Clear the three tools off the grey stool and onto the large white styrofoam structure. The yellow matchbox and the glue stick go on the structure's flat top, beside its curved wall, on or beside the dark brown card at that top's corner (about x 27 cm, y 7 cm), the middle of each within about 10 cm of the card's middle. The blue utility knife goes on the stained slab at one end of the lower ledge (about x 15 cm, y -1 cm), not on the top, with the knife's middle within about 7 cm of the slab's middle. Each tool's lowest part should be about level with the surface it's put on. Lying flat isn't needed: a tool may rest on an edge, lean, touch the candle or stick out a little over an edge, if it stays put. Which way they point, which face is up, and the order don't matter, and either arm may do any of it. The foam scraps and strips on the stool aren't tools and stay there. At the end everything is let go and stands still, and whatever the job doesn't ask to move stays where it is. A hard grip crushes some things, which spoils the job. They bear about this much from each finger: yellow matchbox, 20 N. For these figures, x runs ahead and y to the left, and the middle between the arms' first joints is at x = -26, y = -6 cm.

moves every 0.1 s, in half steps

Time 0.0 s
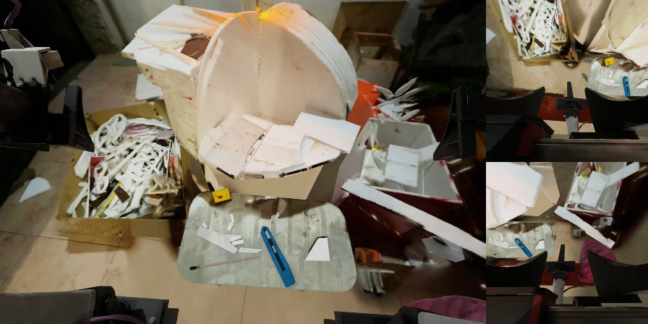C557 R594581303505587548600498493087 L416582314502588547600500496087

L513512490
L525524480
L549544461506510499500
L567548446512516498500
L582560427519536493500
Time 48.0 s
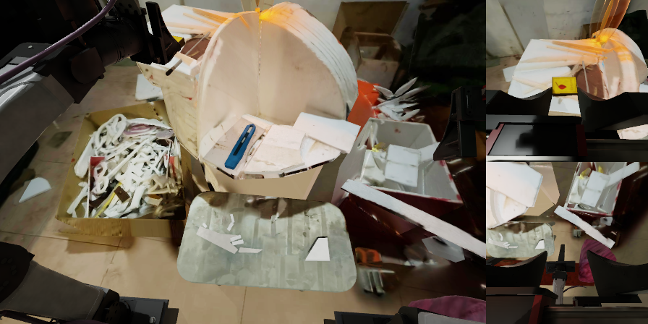C557 R594581303505588548600498493087 L458564373540519590591499459052

L503506510
L503506510498500500500
L503508510
L504514512
L504518512496500501500
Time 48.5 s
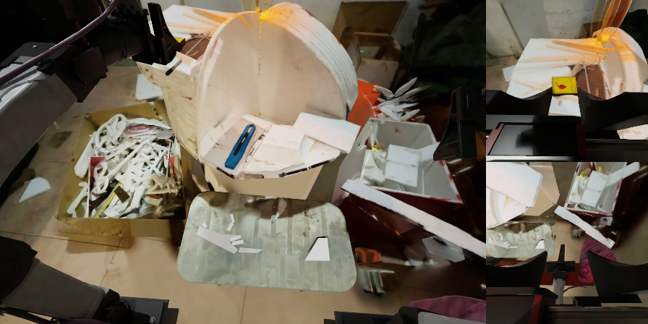C557 R594581303505588548600498493087 L459565374540519589591499459052

L503520510
L500500500500500500500
hold
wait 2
L500498500500500500514
L500496498500500500514
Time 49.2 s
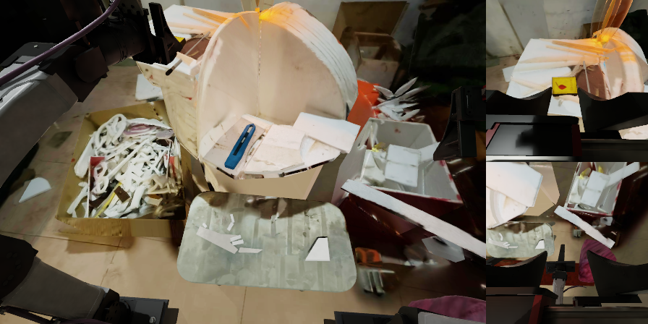C557 R594581303505588548600498493087 L459565374540519590591499459060

L499494496502500500510
L499490496
L498470484506500499500
L496448472512500498500
L494424458518500497500
L492402445522500497500
L481404428520500495500
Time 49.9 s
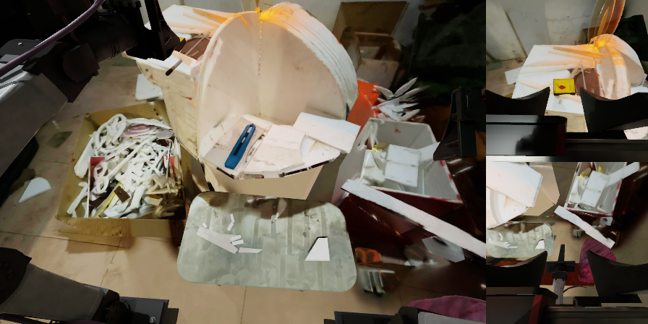C557 R594581303505588548600498493087 L458558371540514590591500459065

L472420419514500496500
L463440410509500495500
L460458405507502493500
L465474414503502493500
L472478421501504494500
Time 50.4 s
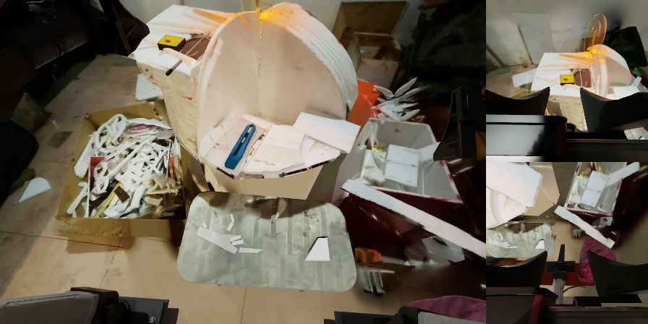C557 R594581303505588548600498493087 L449546355539507592592501461065

L485486440501504496500
L489494453
L497500468
L501504480
L504506485
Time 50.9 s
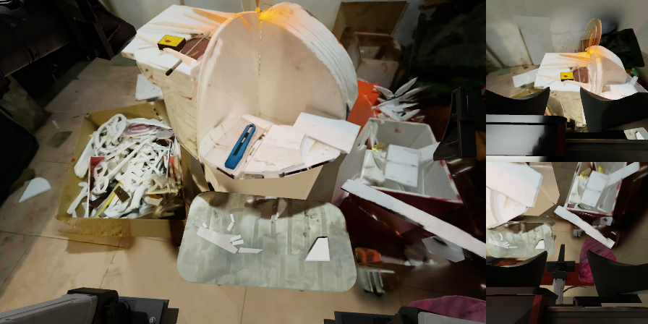C557 R594581303505588548600498493087 L447543349540505592592501460065

L502506488
L502506488
L502506488
L502506488
L502506488
L500502488
L501498492
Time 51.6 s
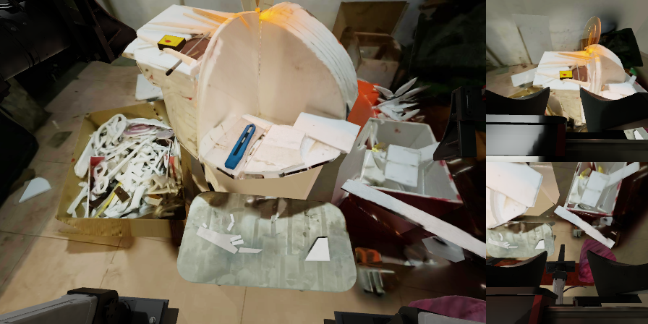C557 R594581303505588548600498493087 L447544348540506591591500460065

L501498494
hold
hold
hold
hold
